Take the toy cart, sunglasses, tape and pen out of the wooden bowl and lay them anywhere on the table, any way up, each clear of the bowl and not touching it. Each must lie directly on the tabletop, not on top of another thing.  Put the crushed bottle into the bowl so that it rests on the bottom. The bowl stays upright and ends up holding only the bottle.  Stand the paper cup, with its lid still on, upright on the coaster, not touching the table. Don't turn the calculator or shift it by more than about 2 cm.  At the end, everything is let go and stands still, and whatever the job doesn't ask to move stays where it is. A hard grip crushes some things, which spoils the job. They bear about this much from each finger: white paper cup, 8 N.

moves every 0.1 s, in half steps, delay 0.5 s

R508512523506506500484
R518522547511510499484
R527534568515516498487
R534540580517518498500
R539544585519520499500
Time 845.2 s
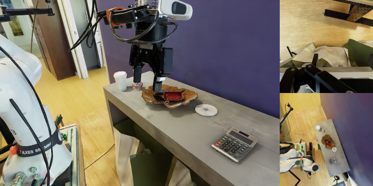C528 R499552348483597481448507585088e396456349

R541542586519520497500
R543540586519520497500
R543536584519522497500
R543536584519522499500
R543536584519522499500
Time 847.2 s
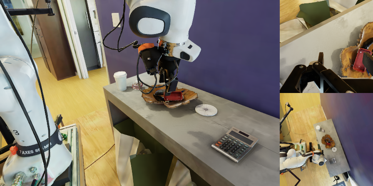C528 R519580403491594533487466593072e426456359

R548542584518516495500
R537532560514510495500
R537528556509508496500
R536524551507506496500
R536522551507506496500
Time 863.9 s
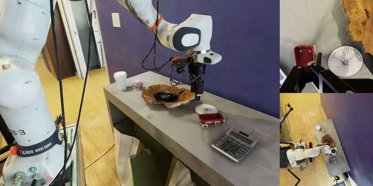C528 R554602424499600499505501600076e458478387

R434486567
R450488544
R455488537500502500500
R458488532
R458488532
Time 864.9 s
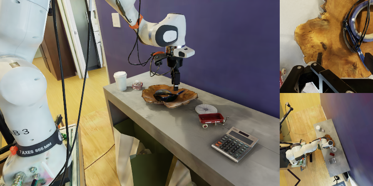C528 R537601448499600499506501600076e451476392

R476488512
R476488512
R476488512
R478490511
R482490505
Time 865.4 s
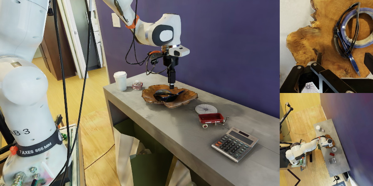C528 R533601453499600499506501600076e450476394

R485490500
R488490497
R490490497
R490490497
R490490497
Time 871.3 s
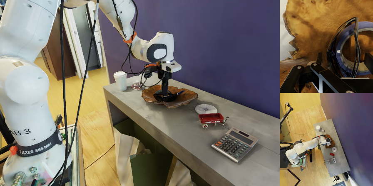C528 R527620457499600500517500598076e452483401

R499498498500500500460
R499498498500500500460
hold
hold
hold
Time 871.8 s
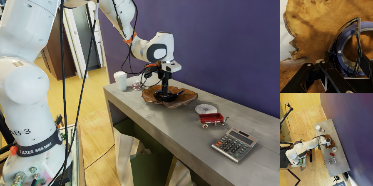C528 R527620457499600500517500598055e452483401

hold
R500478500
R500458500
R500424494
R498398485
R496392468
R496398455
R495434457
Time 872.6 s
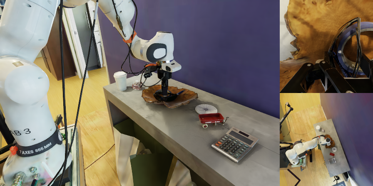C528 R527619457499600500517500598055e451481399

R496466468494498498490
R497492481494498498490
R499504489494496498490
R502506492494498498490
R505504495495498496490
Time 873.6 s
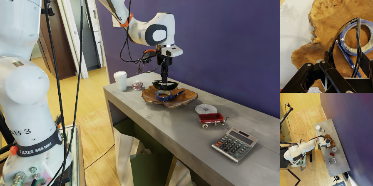C528 R526600452498600501517499599055e445472391

R504502501
R504502501
R503502503
R503502503
R503502503
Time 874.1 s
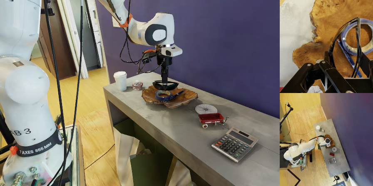C528 R526600452499600500517500599055e445472391

R503502503
R503502503
R503500503
R503500503
R503500503
R503500503
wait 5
R502500476500506500490
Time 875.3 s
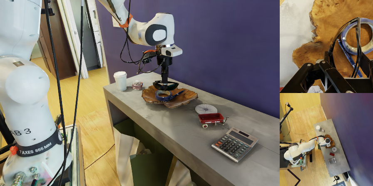C528 R526600452499600500517500598055e446472391

R505500452500514500490
R506500427500520500490
R502500411500524500490
R495496403502526501490
R490490402504526501490
R485486403504526501490
R483484404506526502490
R482486406506526502490
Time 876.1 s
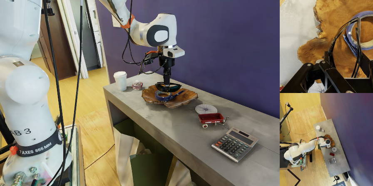C528 R530601445500600498525502597055e446472390

R482486406506528502490
R482492408506528502490
R481496410506528502490
R480508414506528502490
R479518418506528502490
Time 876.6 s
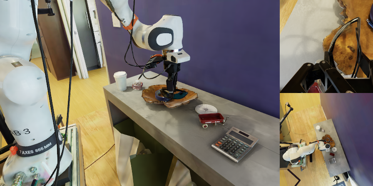C528 R532601428500600497540502592055e445469385

R478536430506528502490
R478550444506526502490
R478540465506520502490
R482548483506514502490
R485550494506510502490
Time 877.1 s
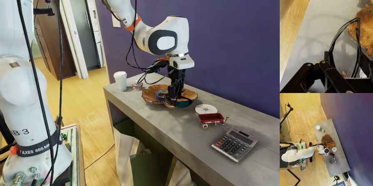C528 R534603411500600497555502583055e445467380

R486550498504506501490
R486540498
R487534501
R487528501506502502490
R489526501506502502490
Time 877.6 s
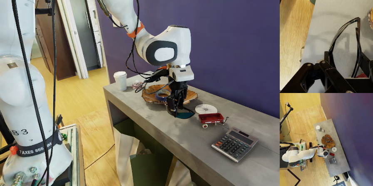C528 R532611403500600498564502577055e448468380

R489524501506500502490
R489520501506498502490
R489520501506498502490
R491520502506498502490
R491518502506498502490
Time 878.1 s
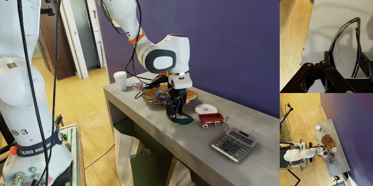C528 R532617403500600497566502575055e451471383

R491514502506498502526
R493508504506498502526
R493504504506498502526
R493502504506498502518
R493502504506500502509
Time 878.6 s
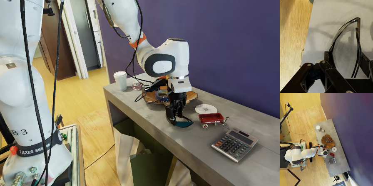C528 R531620402500600497566502575055e452472384

R493502502506500502500
R494502500
R494500500
R494500498
R494498500
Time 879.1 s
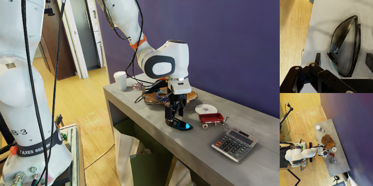C528 R531621403500600498566502575081e453473384

R496498501
R496498501
R496496499
R498496499
R498496499
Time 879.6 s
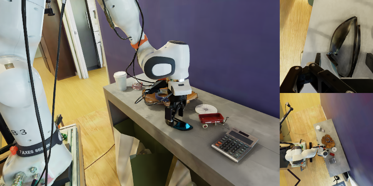C528 R531622403499600500566501575081e453473383

R498496499
R498496499
hold
R499466502
R499438502
R495400517500494500460
R488374530498490501460
R480388550497490503461
R476414566497490503472
R475452574495492503482
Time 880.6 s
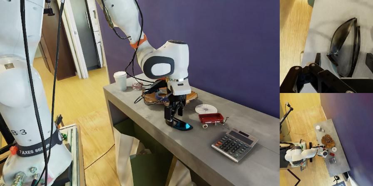C528 R531620403500600501566499576081e451471382

R481482578493492504492
R485498583493492504500
R491504587491492504500
R497508588491492502500
R500510589491492502500
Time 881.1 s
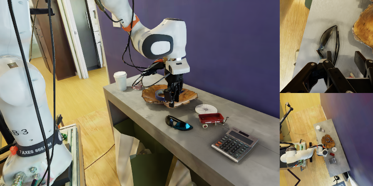C528 R529601414501600503560497580038e443465377

R502512590489492501500
R503512588489492503500
R508514562489494503500
R509514556489494501500
R511514551489496501500
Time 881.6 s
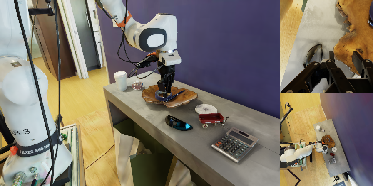C528 R524599431500600504555496584038e441465380

R509512550491496502500
R508512539491498502500
R507514535491498502500
R508514531491498502500
R509514529491500502500
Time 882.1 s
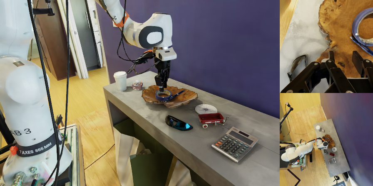C528 R522599444500600504550497587038e441467385

R507514527489500501500
R508514525489500501500
R508514523489500501500
R508514523491500502500
R509512519491500502500
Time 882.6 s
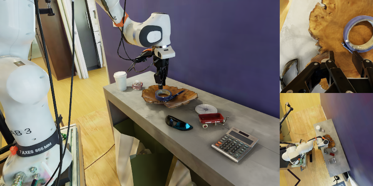C528 R522599450500600504547496588038e442469388

R509514513491500502500
R508514508491502502500
R509514505491502502500
R509514505491502502500
R509512505491502502500
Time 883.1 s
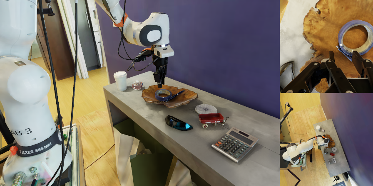C528 R521599454500600504546497589038e442470390

R507512504491502502500
R510512503492502500500
R508510502494500500500
R504506501
hold
hold
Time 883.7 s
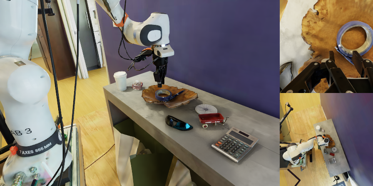C528 R521599455499600502547498588038e443471391

R499496498
R499496496
R499496496
R499496496
R497496497
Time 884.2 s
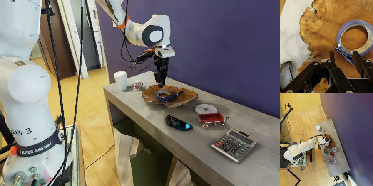C528 R522601456499600499547501588038e444472393

R497496497
R496496499
R496496499
R497498497
R497498497
R497498497
R497500497
R497500497
R497502497
hold
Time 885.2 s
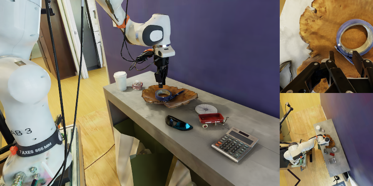C528 R523601456499600500547501588038e444472393

hold
hold
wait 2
R500522506504500501500
R497542510508500502500
R496566514509500505500
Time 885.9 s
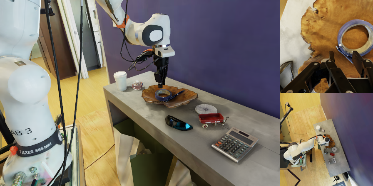C528 R522601455499600499547501588038e444472393

R497580518513500506500
R503574519511502505500
R505568518509502505500
R508558517509502505500
R507550519510502503500
R509544519510502503500
R510538517508502502500
R510534517506502502500
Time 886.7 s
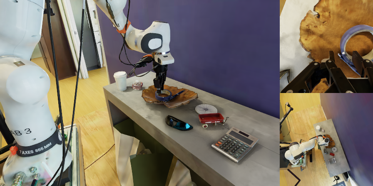C528 R520610455496600502546500589038e446475395

R510532517506504500500
R511534520506504500500
R509536519506504500500
R510534517506502502500
R510528517506502502500
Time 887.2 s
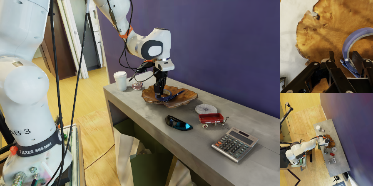C528 R519616455495600504545499589038e449477396

R512522516506502502500
R514518518506504500500
R514516518506504500500
R512516518506504502500
R510514515
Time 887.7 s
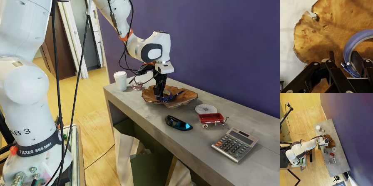C528 R519619455495600504545499589038e450479397

R511512511
R509506507
R503502503
hold
R498496501
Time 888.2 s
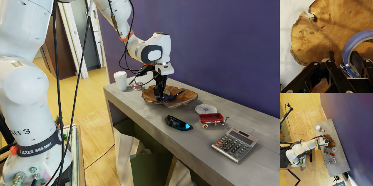C528 R519620457494600506546498589038e451480398

R496496499
R497496497
R497496497
R497496497
R497496497
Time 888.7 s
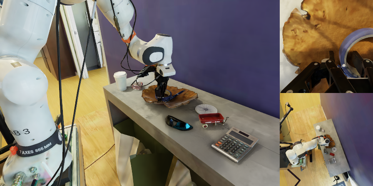C528 R521621458494600507547497588038e452481399

R497496497
R497496497
R497496497
R497496497
R497496497
R497498497
R497498497
R497500497
R497500497
R497500497500500500462
R497500497500500500462
R499500498500500500465
R500500500500500500476
R500500500500500500486
R500500500500500500488
R500500500500500500489
R500500500500500500489
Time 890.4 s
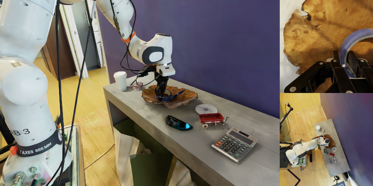C528 R520621457494600506547497588014e452481398

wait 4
R500480500
R500460500
R493428502
R486402505
R470398510
R458402516
R465436507
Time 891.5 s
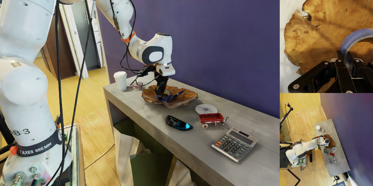C528 R520620458494600507547497588012e451479397

R477466500
R492490490494502498490
R504502486494502498490
R508504488494502498490
R507502491495502496490
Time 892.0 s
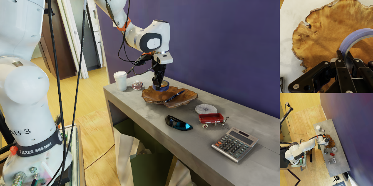C528 R516604462494599509546495589012e446473393

R505500495
hold
hold
hold
hold
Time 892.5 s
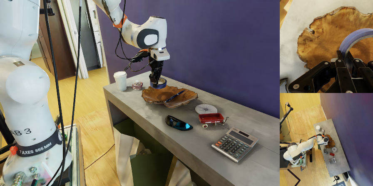C528 R514602461494600507546496589012e443471392

hold
R478500511
R455500521498500499490
R432500529
R416498533497502497490
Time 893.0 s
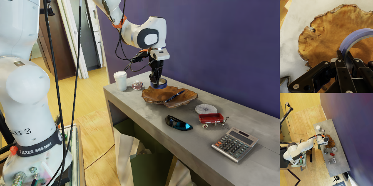C528 R515602460495600506547497588012e443471392

R410496533
R410494531499502496490
R413494530499502496490
R415496531
R414498532502504494490
R414500532502504494490
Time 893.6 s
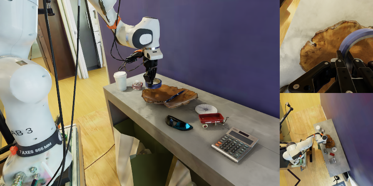C528 R504603466495600503547500588012e439470393

R415508531502502494490
R417516531501502496490
R426534527
R435548524501502496490
R460542516
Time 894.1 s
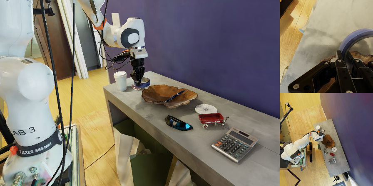C528 R488603472497600501548501587012e433468394

R478554513
R491558510
R497560510
R497548510
R497542510
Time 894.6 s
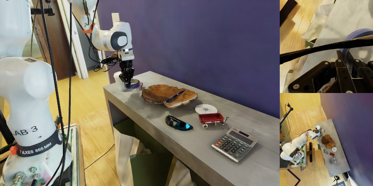C528 R473607476498600499549502587012e430468396

R499536512
R499534512
R499532512
R499530512
R499530512
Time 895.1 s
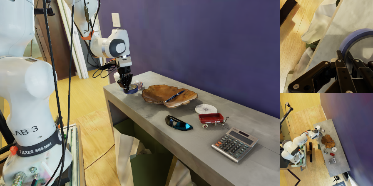C528 R472615475499600498549502587012e430471400

R499530512
R499530512
R499524512504502501523
R500518515504502501523
R500512515504502501523
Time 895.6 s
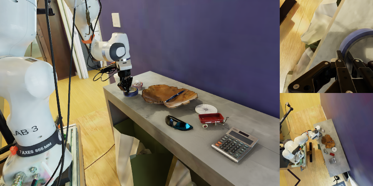C528 R472619475500600498549502587012e431473402

R500510516506502502512
R500510516
R500510516
R501510513
R502508509
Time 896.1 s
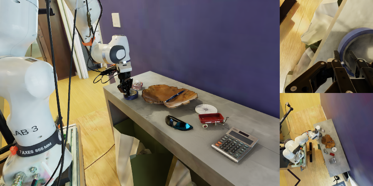C528 R471621475500600497549502587031e431474404

R502506507
R503502505
hold
hold
hold
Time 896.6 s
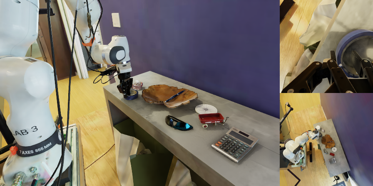C528 R471622476500600499550501587034e432475404

hold
hold
hold
hold
hold
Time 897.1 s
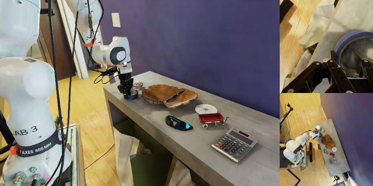C528 R472623477499600500550500586034e433475404

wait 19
R501468498
R503436497
R516396494500486500500
R532366490501472498500
R554380484501464498500
R575406477499464496500
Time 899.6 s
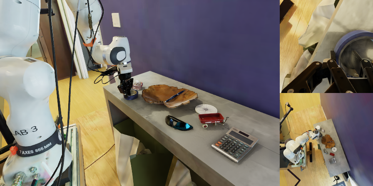C528 R472623477499600500550501587034e432474403

R590448473499464496500
R599480473497464495500
R601500478497464497500
R602506482497466497500
R605510487497466497500
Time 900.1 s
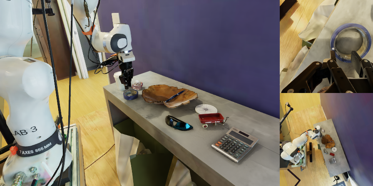C528 R477604476498600501538500593034e431468395

R605512489497466497500
R606512492497466497500
R605512494497464497500
R605512494497464497500
R607512494497466497500
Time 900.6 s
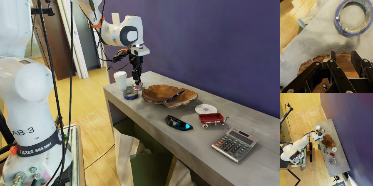C528 R494600469498600501518499598034e435467391

R608514492497466497500
R608514492497466497500
R607514494497464497500
R607514494499464498500
R581514501497474497500
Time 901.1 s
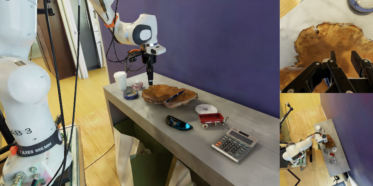C528 R511600464498600501498499600034e442471392

R574514502497476497500
R567514504497478497500
R565514503497478497500
R555514503497484497500
R551514504497486497500
